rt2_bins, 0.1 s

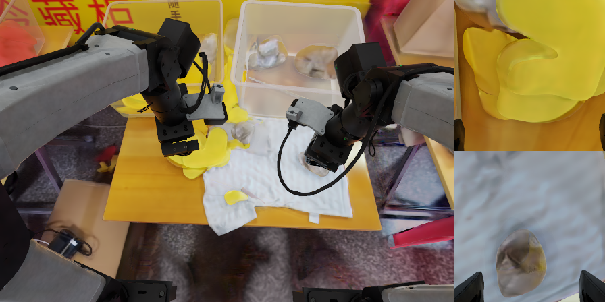R 308 -166 66, 17 14 -98, 88 -47 9, 70. L 330 127 83, 15 -1 -99, -96 -26 -14, 97. Camera 48 9 551, 45 3 -89, 4 -100 -2

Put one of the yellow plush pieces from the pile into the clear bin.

0 128 128 126 128 130 128 71 128 128 125 128 129 127 0
